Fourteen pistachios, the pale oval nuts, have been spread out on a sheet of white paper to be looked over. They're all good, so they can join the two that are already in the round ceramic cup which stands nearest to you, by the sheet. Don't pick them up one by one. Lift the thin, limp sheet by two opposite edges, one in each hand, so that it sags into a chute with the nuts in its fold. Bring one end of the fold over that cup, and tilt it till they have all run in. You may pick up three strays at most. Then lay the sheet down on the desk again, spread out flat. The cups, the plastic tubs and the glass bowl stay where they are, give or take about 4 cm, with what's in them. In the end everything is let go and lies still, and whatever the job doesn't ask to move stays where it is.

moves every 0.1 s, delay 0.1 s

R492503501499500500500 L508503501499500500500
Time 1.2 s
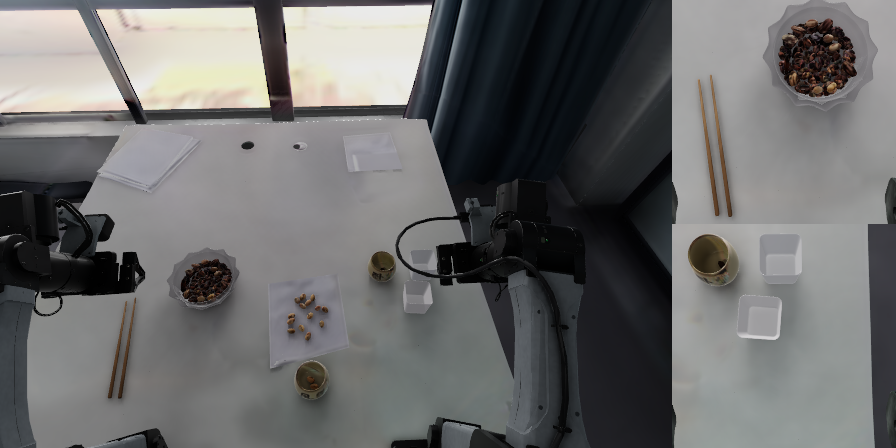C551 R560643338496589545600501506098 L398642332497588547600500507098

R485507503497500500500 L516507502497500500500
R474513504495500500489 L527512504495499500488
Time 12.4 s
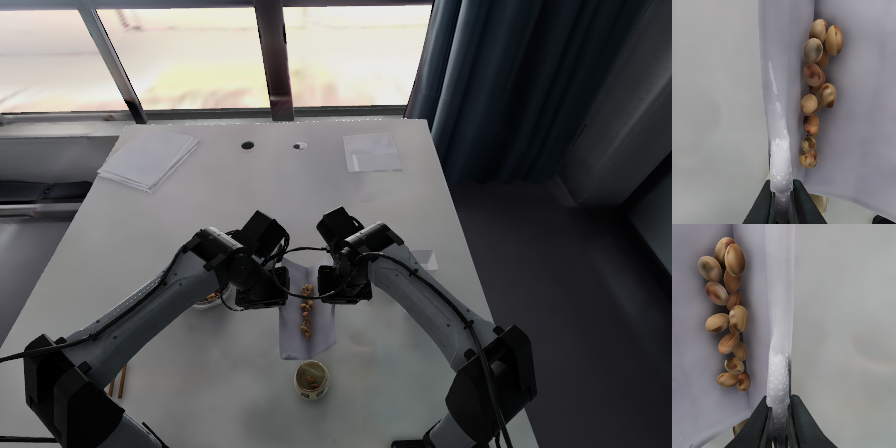C551 R497673335472596510596527509008 L471673334527595514596473501008

R503483490509502504493 L497486490508500497492
R503484489508501504493 L497487489508500497492
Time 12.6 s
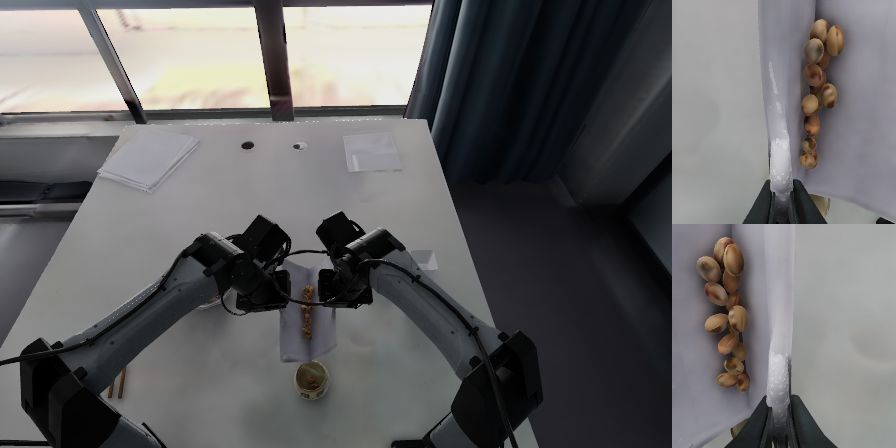C551 R498674334473595512596526509008 L471673333526595515596473500008

R502484489508501504493 L498487489508500497492
R502485489508501504493 L498487489507500497492
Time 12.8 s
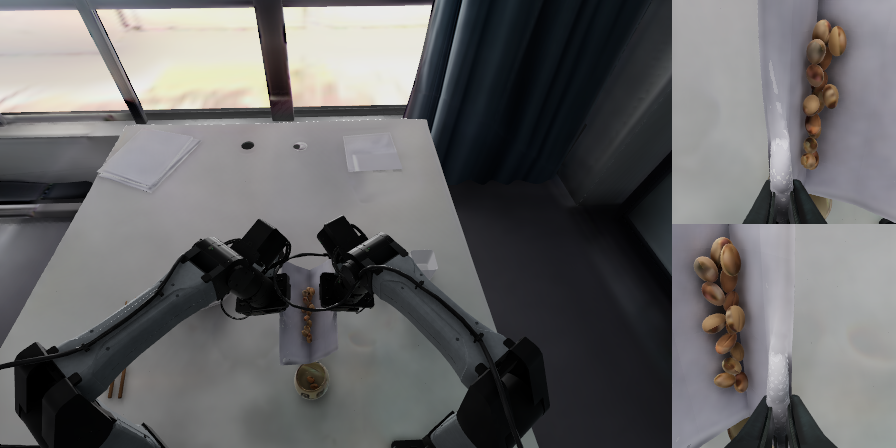C551 R498674333473595514596526509008 L471674332526595517596473500008

R501484491508501504493 L497487491507500497492
R501483494507501504493 L497486493506500497492
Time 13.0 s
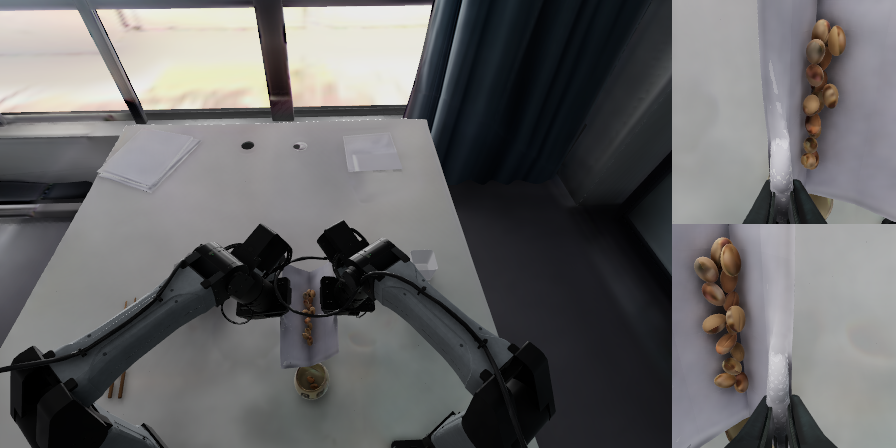C551 R498675331473595515596526509008 L471674331526595518596473499008

R500482496506500504493 L496485495506500497492
R500482497506500504493 L496484496506500497492
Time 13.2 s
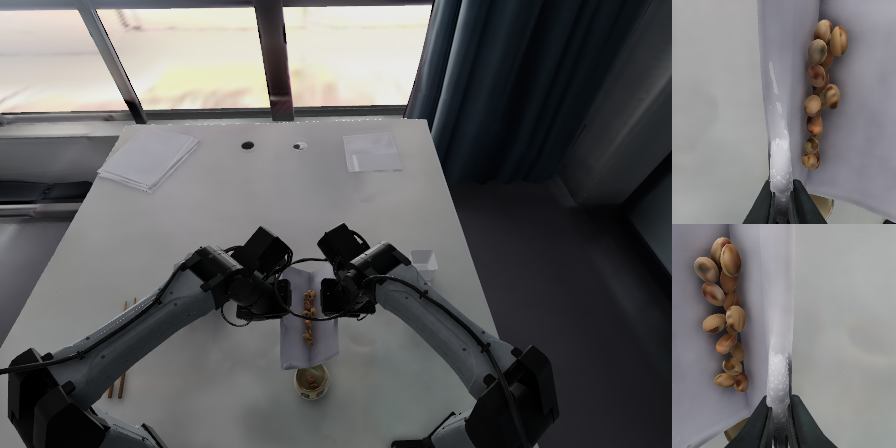C551 R499675331473595516596526509008 L471675330526595518596474499008

R499482497506500504493 L497484496505500497492
R499482497506500504493 L497484496505500497492
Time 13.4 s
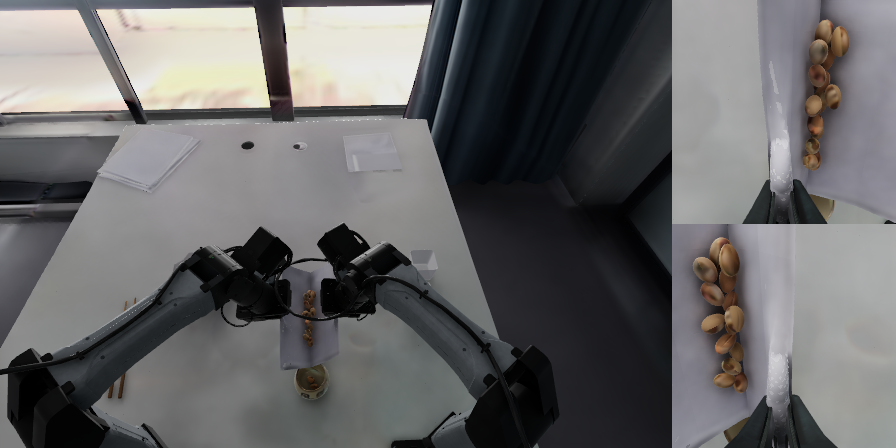C551 R499675331473595516596526509008 L471675330526595519597474499008

R499484498505500504493 L497484496505500497492
R500490499503500503493 L497486496504501497492
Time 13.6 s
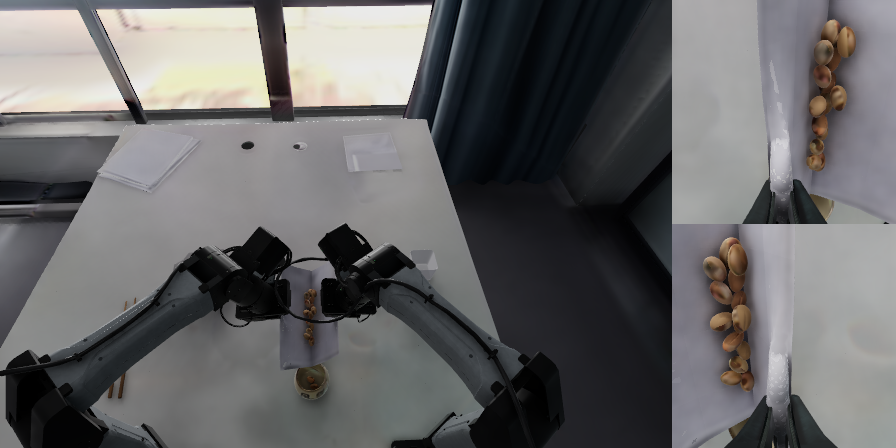C551 R499672330471594519596528510008 L471673330526594520596473499008

R500496500 L499491497503501498492
L500498499
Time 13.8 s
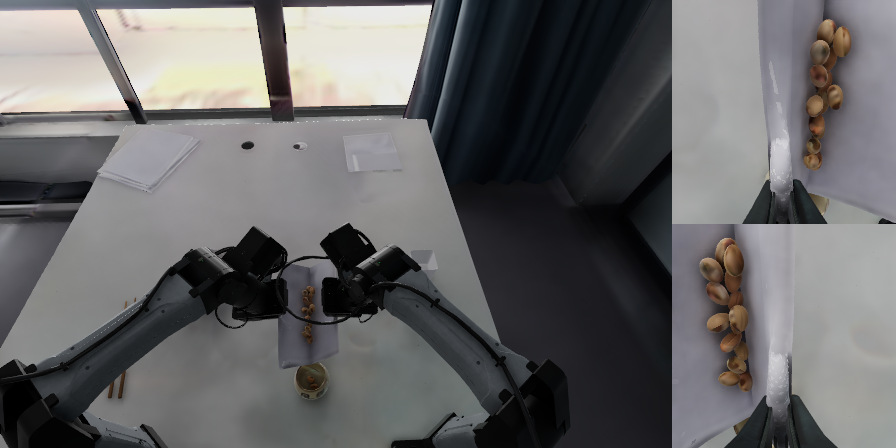C551 R499670330470593520595529510008 L471671330528593523596472498008

hold
hold
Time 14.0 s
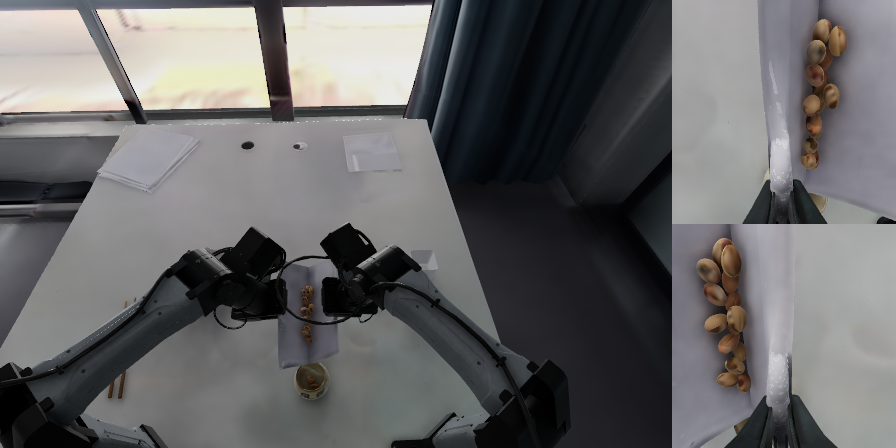C551 R499670330470593521595529510008 L471670329528593523596471498008

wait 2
R501499498502500500493 L501499498502500500492
R501498495505500500493 L501498495505500500492
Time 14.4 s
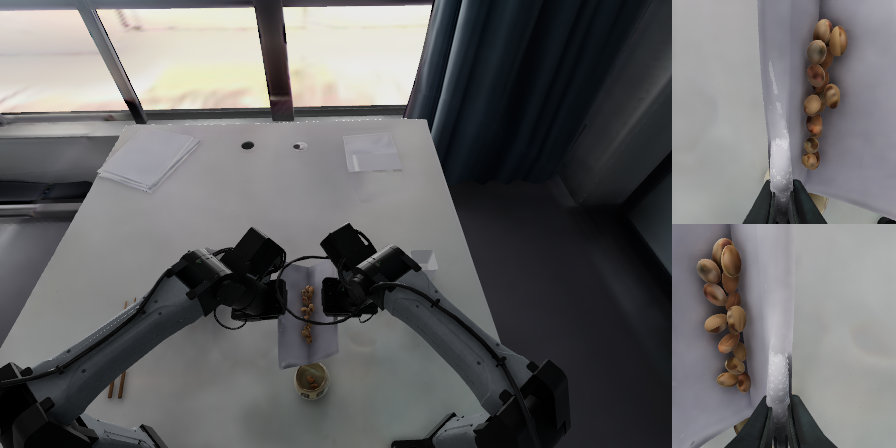C551 R499670330469593521595529510008 L471671329528593523596471498008

R502496492508500500493 L501496492508500500492
R502495490511501499493 L500494490511499500492
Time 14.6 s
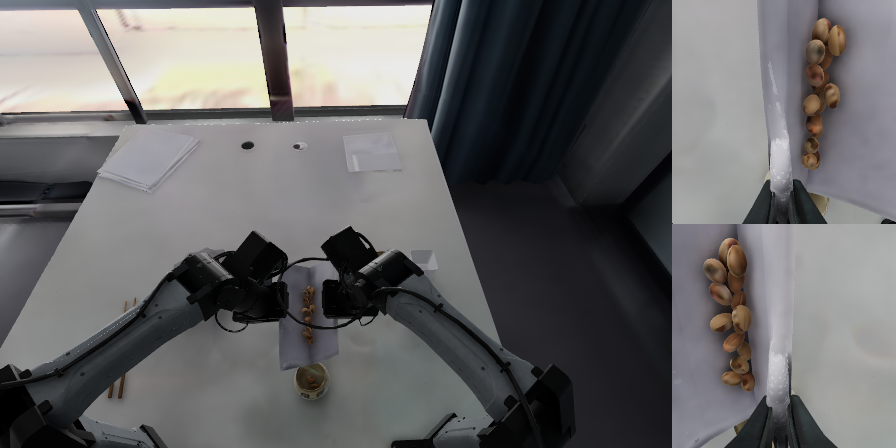C551 R498670329468592523595530512008 L471671328529592526596472495008

R504495490513502499493 L499494489512498500492
R505497490513502498493 L497495489513497501492
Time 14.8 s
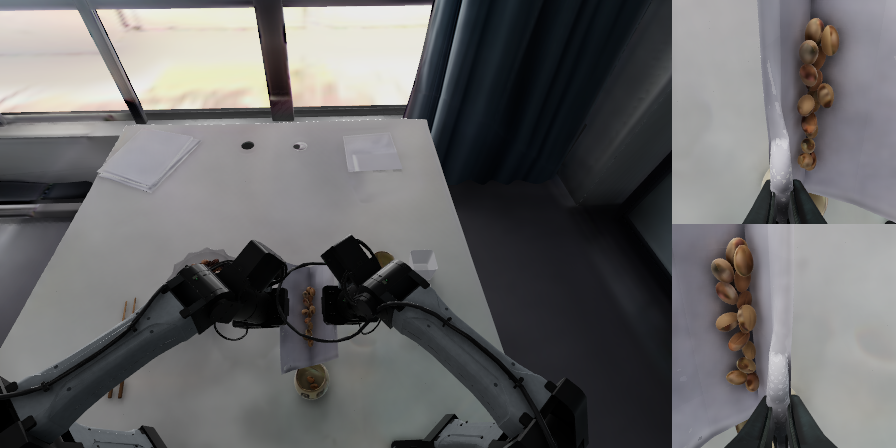C551 R498669327467590529594530515008 L472670326530590531595471492008

R506498490513503498493 L496496489513496502492
R505499491514503497493 L496497489513496502492
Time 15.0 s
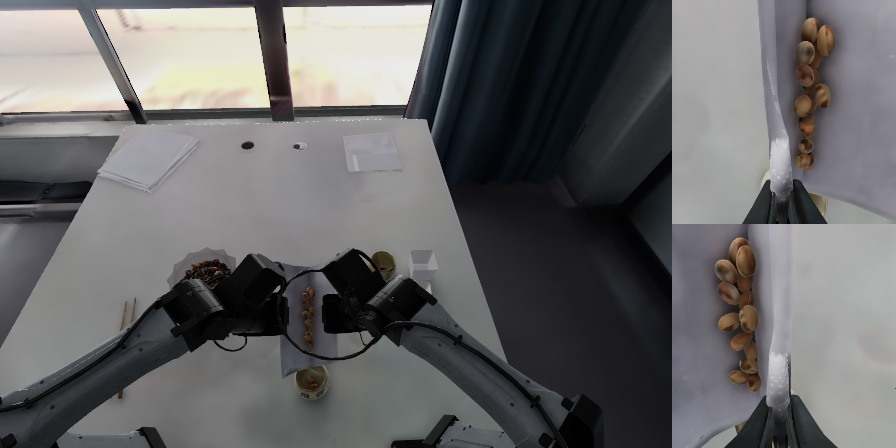C551 R498668324466587535594530517008 L473669324530588538595472489008

R505499491514504497493 L495497490513496501492
R506499492514504497493 L495498492513495501492
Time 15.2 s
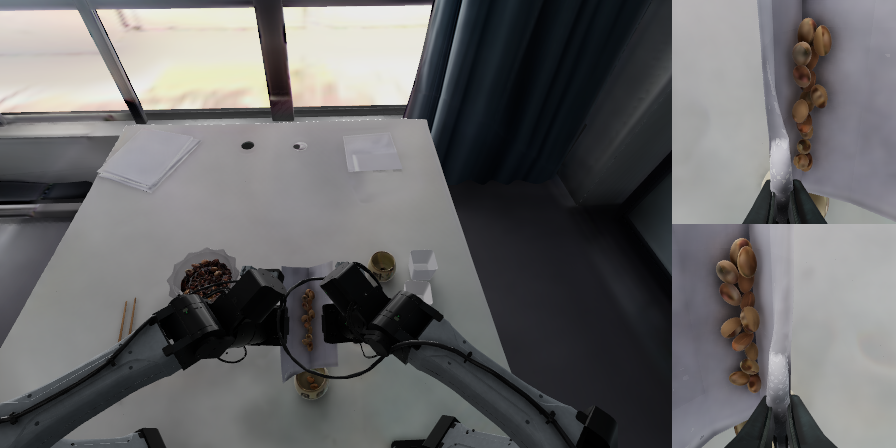C551 R498668322465584541594529520008 L473669321530585544595473486008

R507500494513505498493 L495498493512495501492
R507500495512505498493 L495499494512495501492
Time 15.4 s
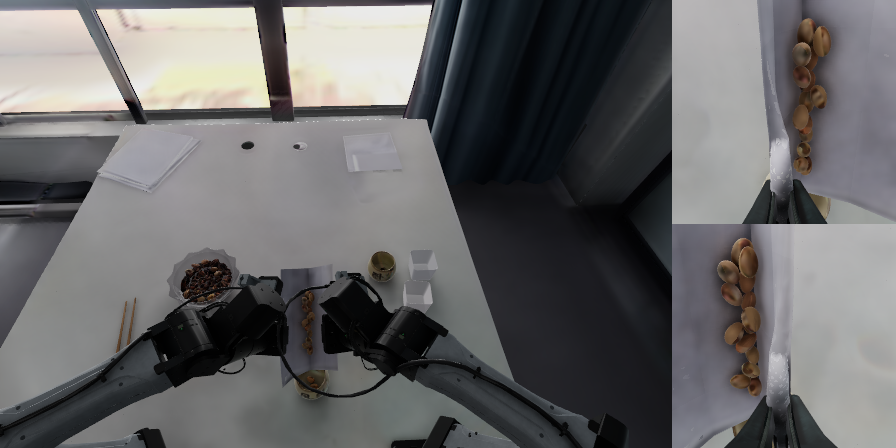C551 R498668319465581547593528522008 L473668319530581550595474484008

R506500496512505497493 L494499494511495501492
R506500496511504497493 L494499495511495501492
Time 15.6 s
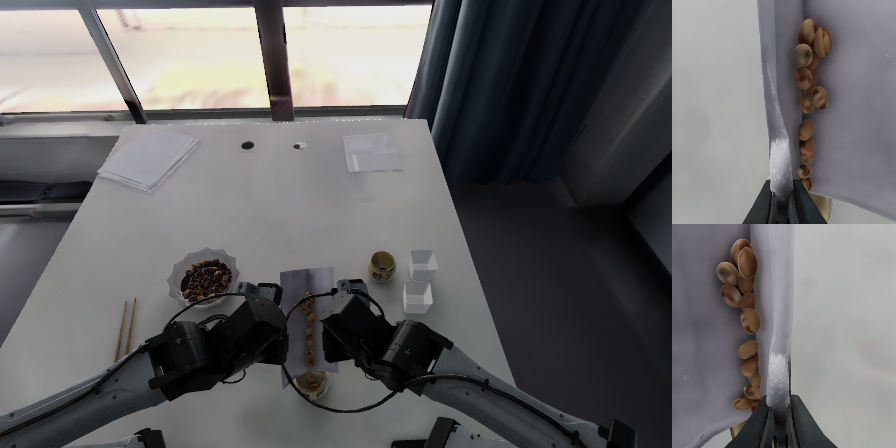C551 R498668317465578551593527524008 L473668317530578554595475483008

R506500497511504498493 L495499496510495501492
R506500498510504498493 L496499497509495501492
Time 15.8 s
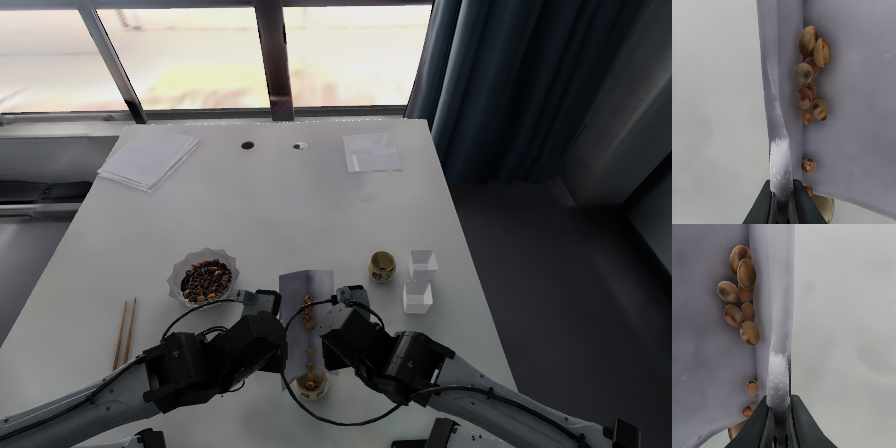C551 R498668316465575556593525525008 L473668315530575559595477482008

R505500498510504498493 L496499497509496500492
R505500498510504498493 L496499496509496500492
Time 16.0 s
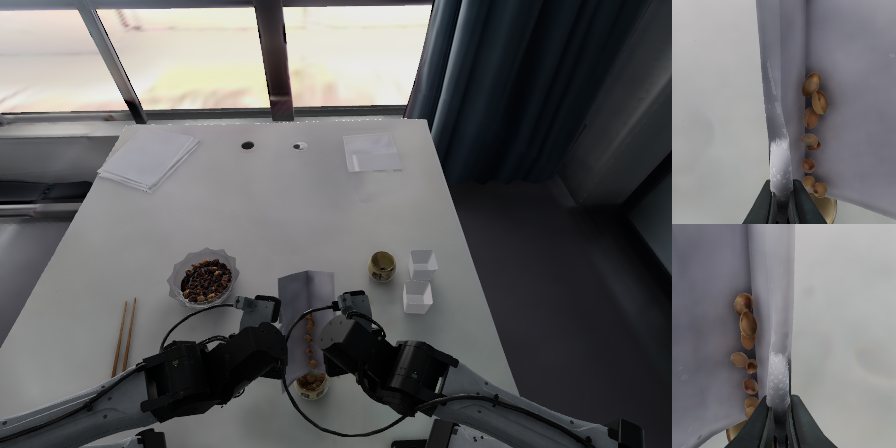C551 R499668314465573559593524526008 L473668314529573562596478481008

R505500496510505498493 L496498495509496500492
R505499496511505498493 L496498495510496500492
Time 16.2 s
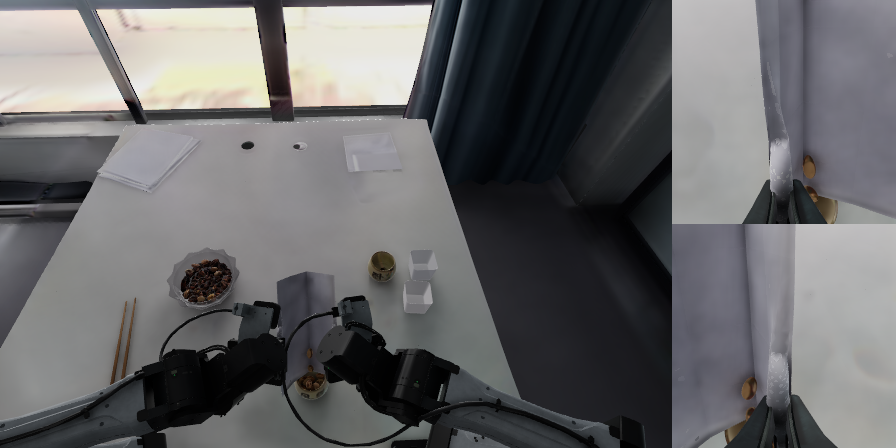C551 R499668313464570562593523528008 L473668312529570565596479480008

R504499496512505499493 L496498495511496500492
R505499497511505499493 L496498496511495500492
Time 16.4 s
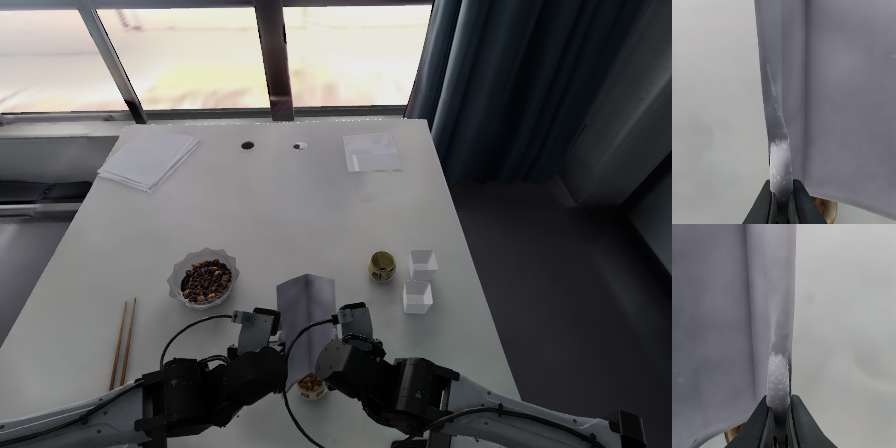C551 R499668311464567565593521529008 L473668310530567568595480478008

R506498499510505499493 L496497498509495500492
R505498500509505499493 L496497499508495500492
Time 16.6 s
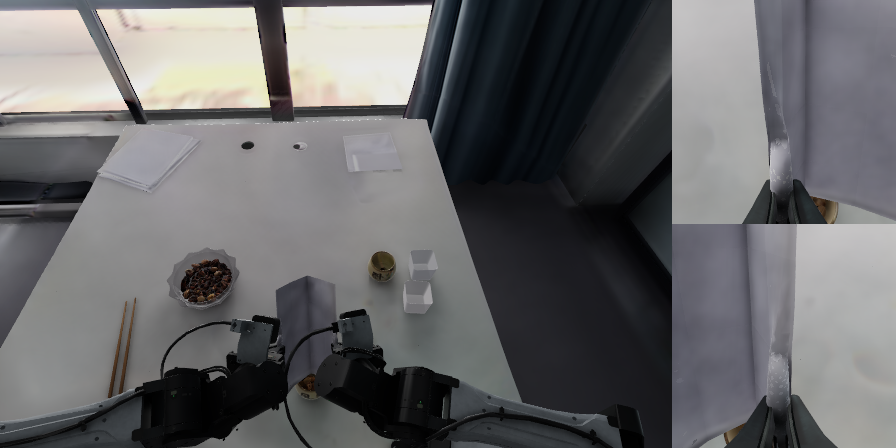C551 R499668309464564568593520530008 L473669309529563572596482477008

R504498499510504499493 L496497498509495499492
R504499497510504499493 L496498497509496499492
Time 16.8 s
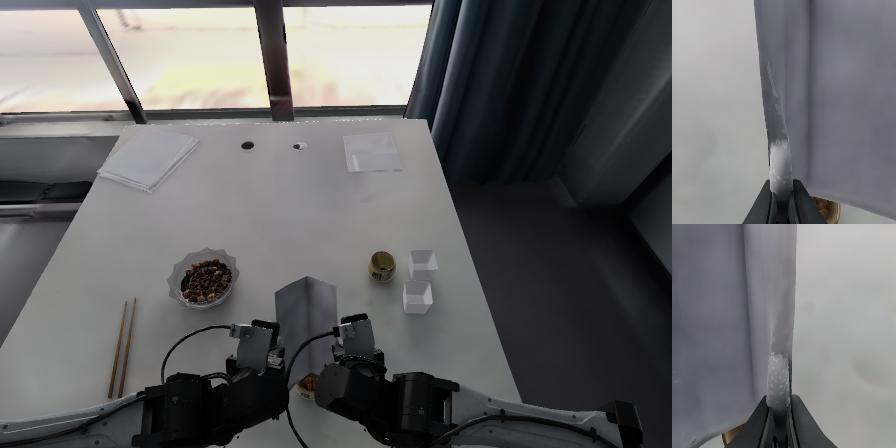C551 R499668309464561571593519530008 L473668308529561574596483477008

R504499498510504499493 L496498497508496499492
R504498501507505499493 L496497500506496499492
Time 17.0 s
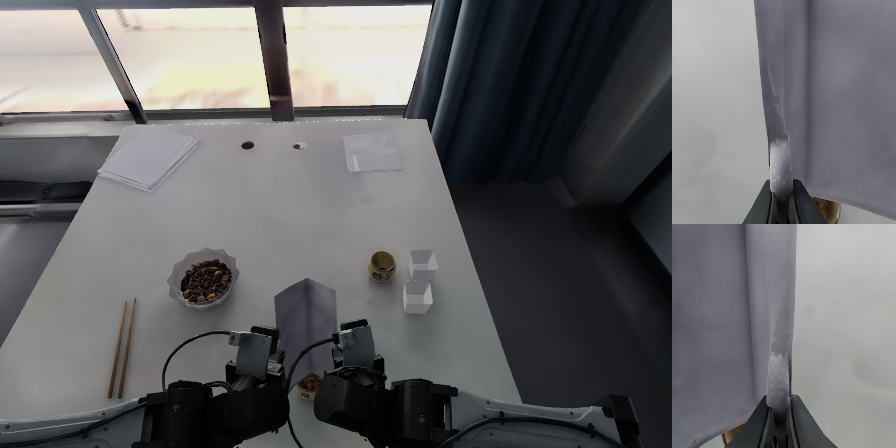C551 R499668307464558573593518531008 L473669306529558576596484476008

R504497504505505499493 L497497503504496499492
R504498504504504499493 L497497504503496499492
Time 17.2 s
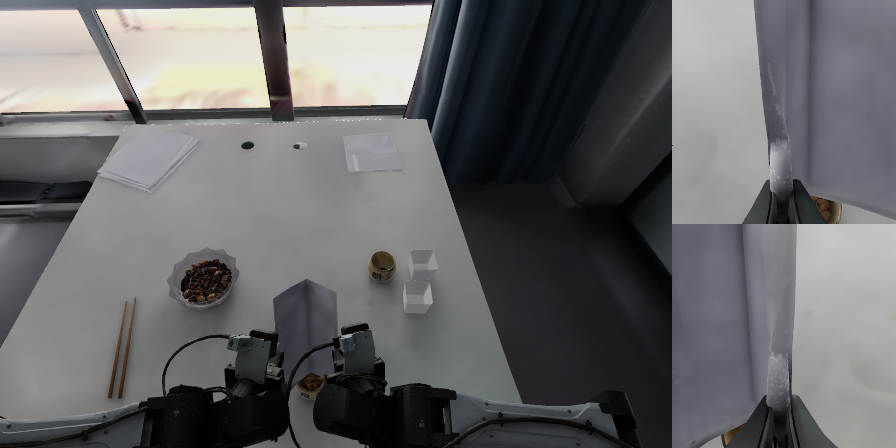C551 R499668307465556575593518531008 L473668306528556578596484476008

R503499503503503498493 L498499503502497499492
R502500503502502498493 L499499502
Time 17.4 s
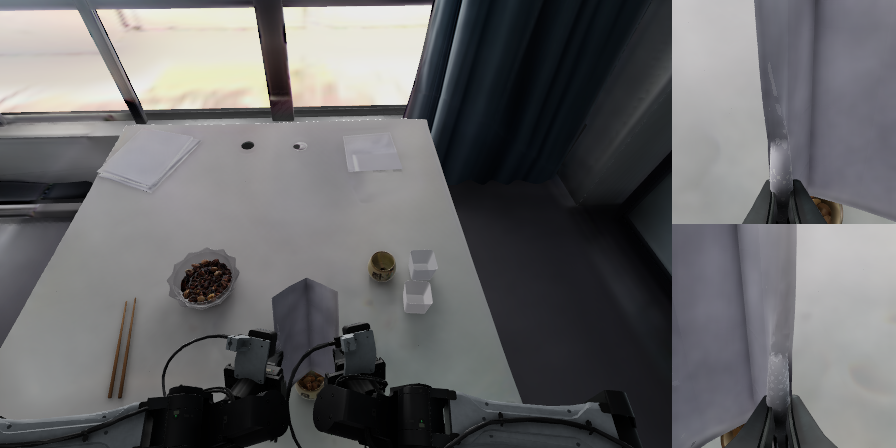C551 R499668307465555576594518530008 L473668306528555579596484477008

R502500502502501498493
R502500502
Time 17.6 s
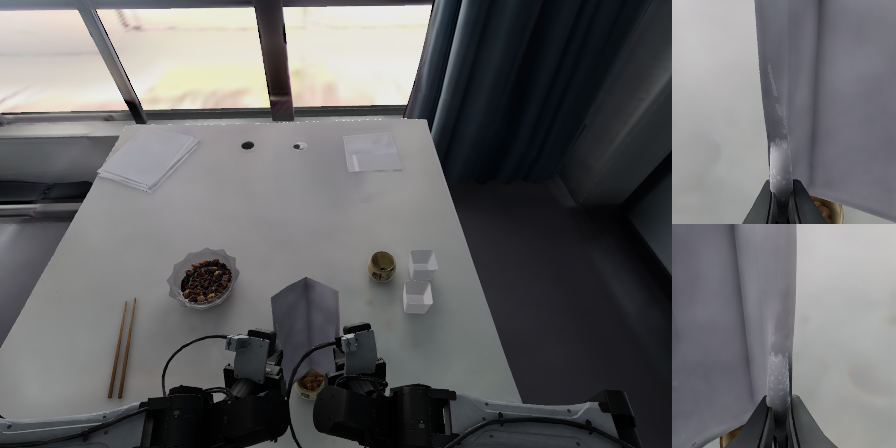C551 R500667307466554577594518529008 L472668307527554580596484478008

hold
hold
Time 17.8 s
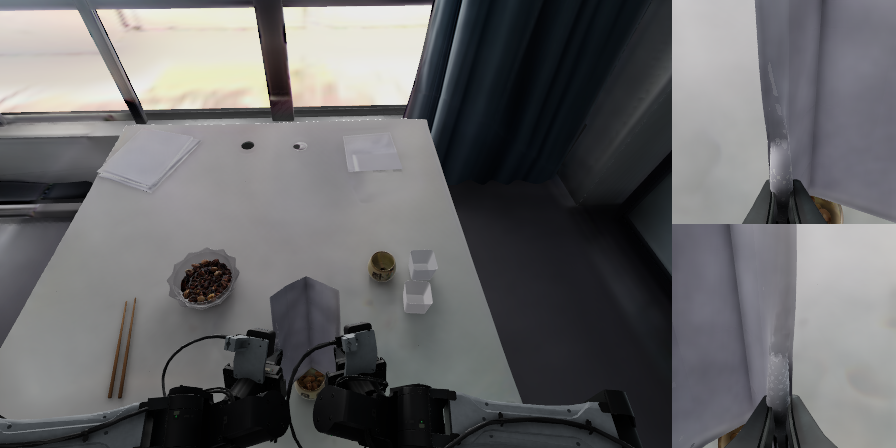C551 R500667308466553578594518529008 L472667307527553580596483479008

hold
hold
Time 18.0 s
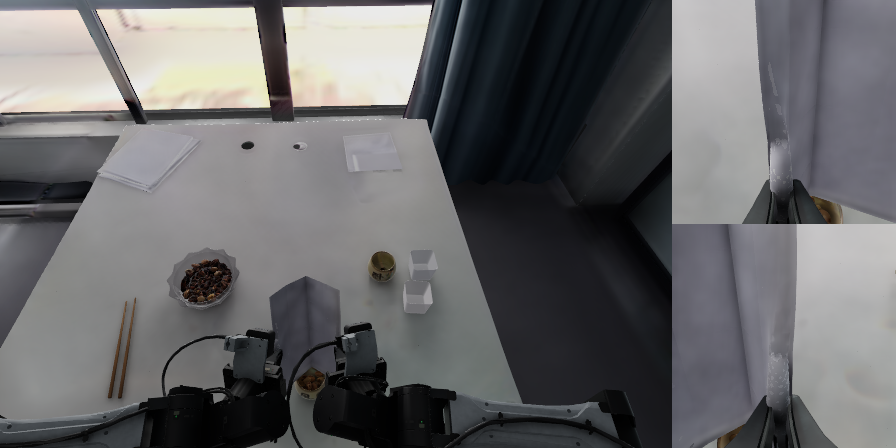C551 R500667308467553578594518528008 L472667307527553580596483479008

R504500501500503497493 L496501501499497503492
R508500501499506494493 L491500501499494506492
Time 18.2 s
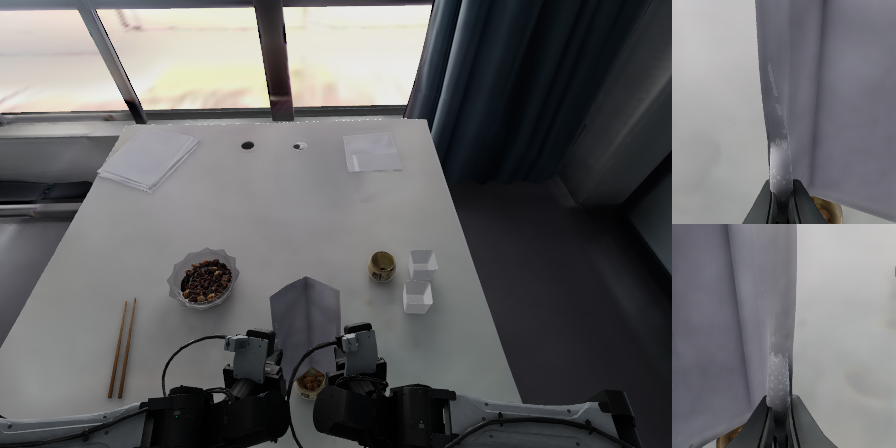C551 R500668308467554578595516528008 L472668307526554580597484479008

R512493513494507496493 L484493512494493504492
R511482525489506502493 L483482522489493498492
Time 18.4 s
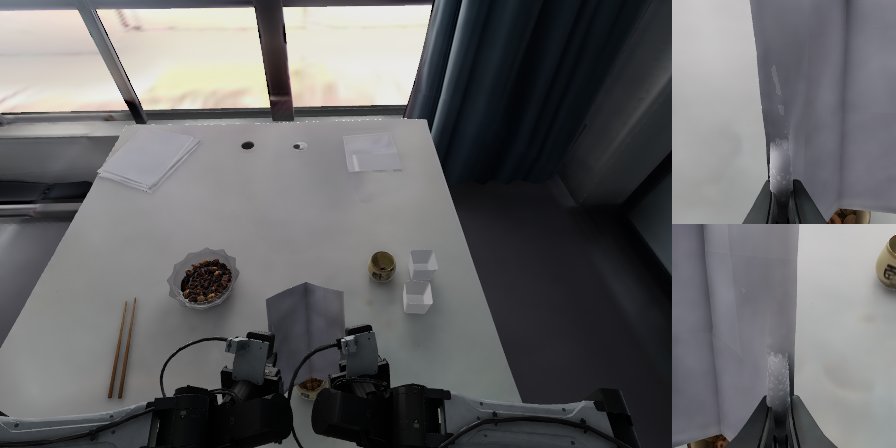C551 R503670308475557578596508526008 L469671307519557580598492482008

R508481522489503504493 L487480521489495495492
R499487520485497502493 L495486520484498497492
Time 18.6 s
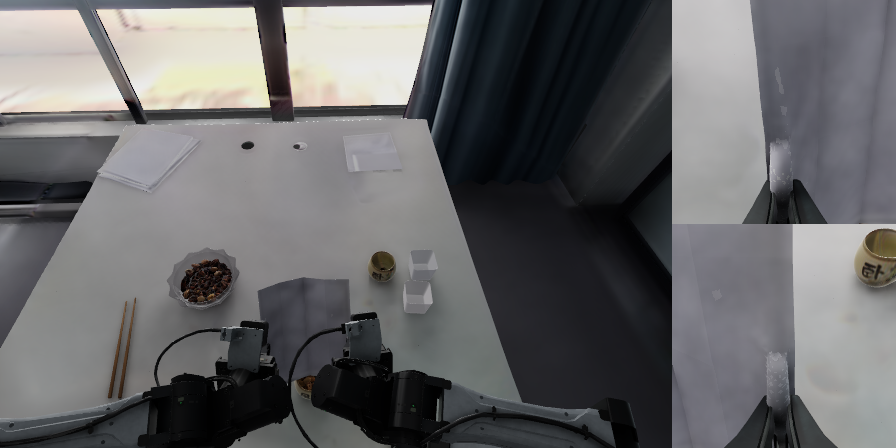C551 R507668314481561577598509517008 L465669311513560579599491490008

R491492522481495500493 L500492522480500499492
R487496528478495499493 L503497526477499499492
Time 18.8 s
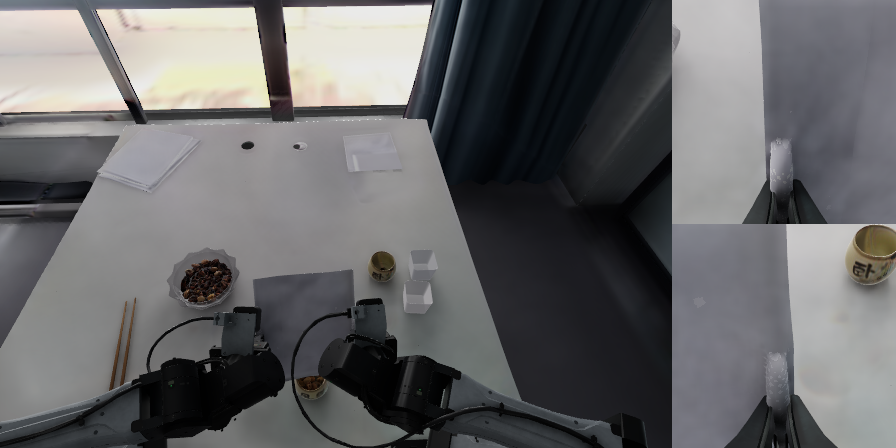C551 R508667318482566573598511514008 L462667315511565575599490495008

R485502528476495498493 L504503525475501500492
R486507527476494499493 L504506525474501499492
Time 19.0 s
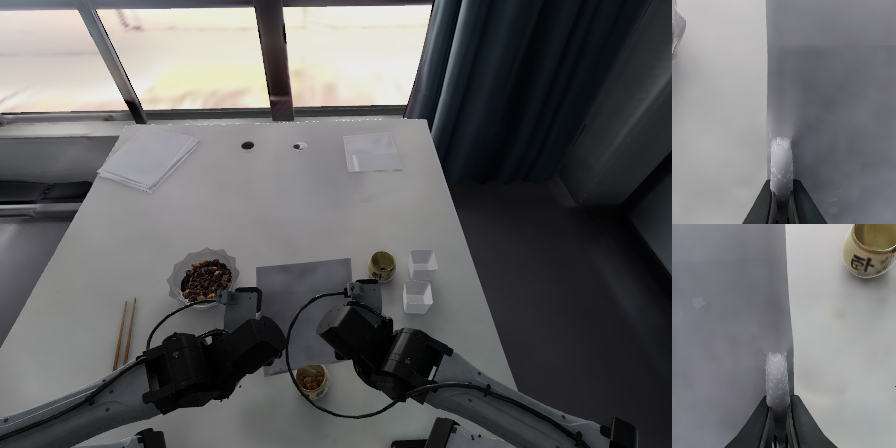C551 R507668323486575564599508512008 L461668320507574567600491500008

R486506528477495500493 L504507526475500499492
R486509528477495500493 L504509526476500498492
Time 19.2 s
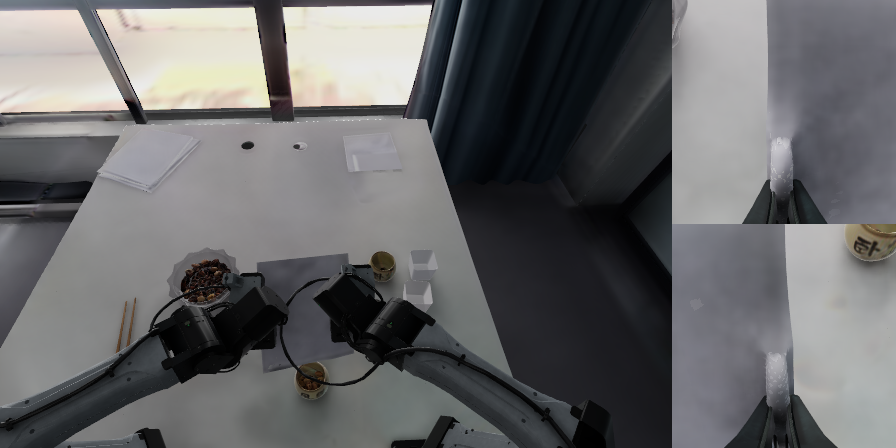C551 R507670328489584553599506510008 L461670325504583556600493504008

R486511529478495499493 L504511527477500498492
R487516529478496499493 L504515527477500497492
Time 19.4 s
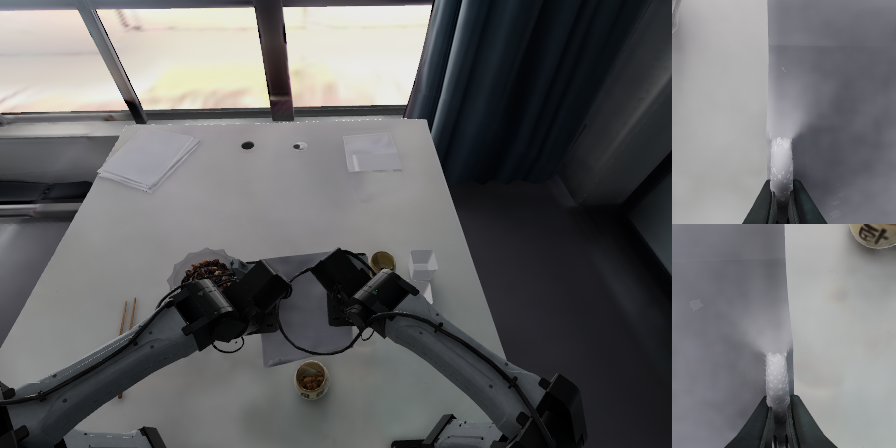C551 R506673333492591541599504509008 L460673329501590544600496508008

R487519530479496499493 L504518527477500497492
R488524528480496500493 L504522526479500497492
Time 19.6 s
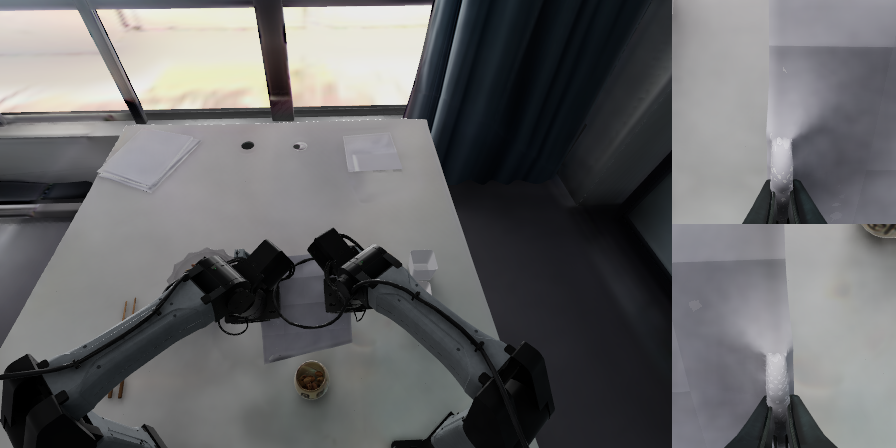C551 R505677338496596529600501509008 L460677334498595531599498510008

R489528526482496500493 L504525524481500496492
R490523521486497501493 L504520519485500496492
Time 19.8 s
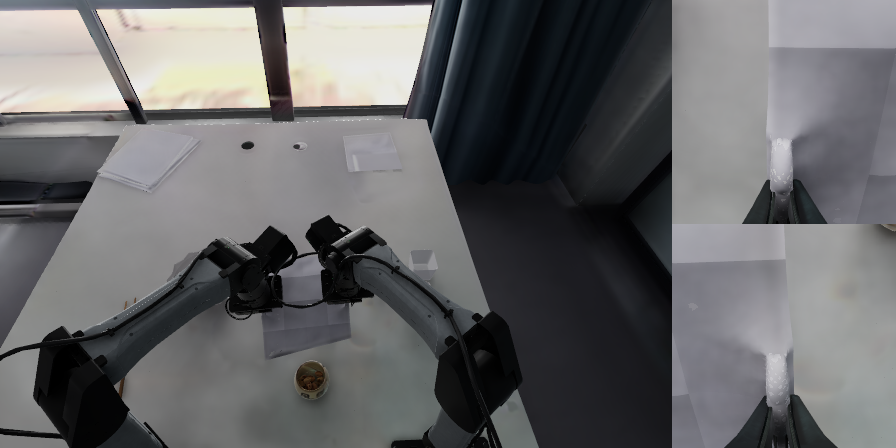C551 R504682343499598518600499509008 L459683338496598520599501512008

R490525517489497502493 L504523516488500495492
R491528516491498503493 L504526515490501495492
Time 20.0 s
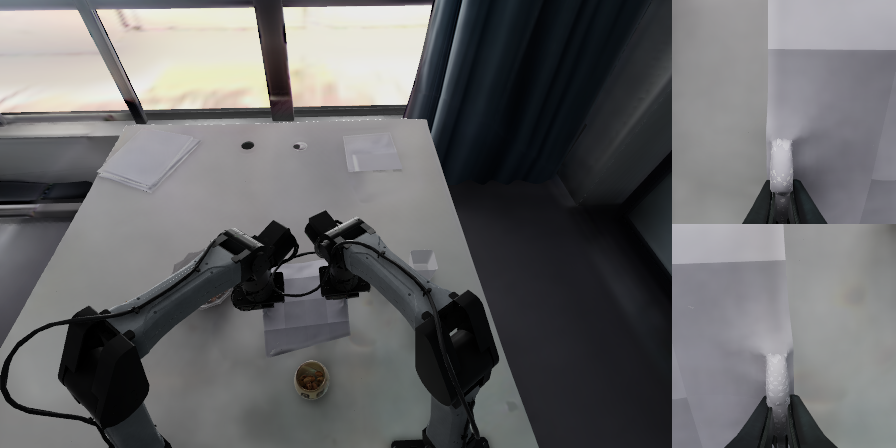C551 R504687346502600510599497511008 L458688340495599511599503513008

R492533516490498502493 L503531515489501495492
R494536515493499502493 L503534514492501496492
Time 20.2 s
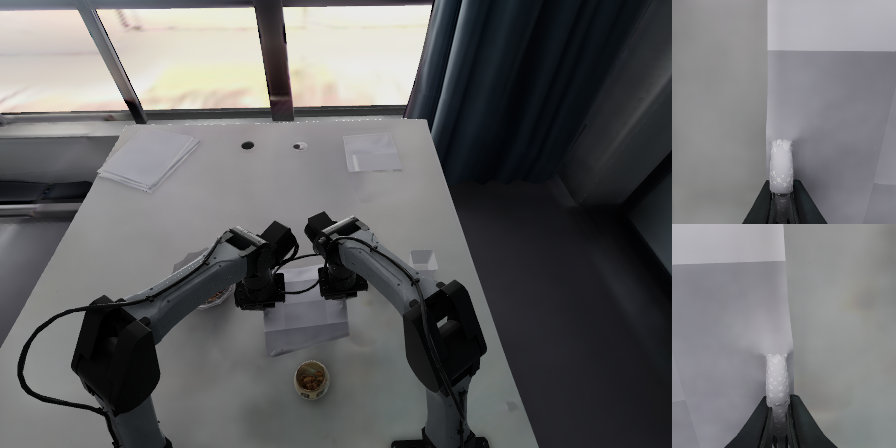C551 R503693347503600504599497512008 L458694341495600504599504514008

R495533513496499503493 L503531513496501496492
R495527509498499504493 L502525509498501496492
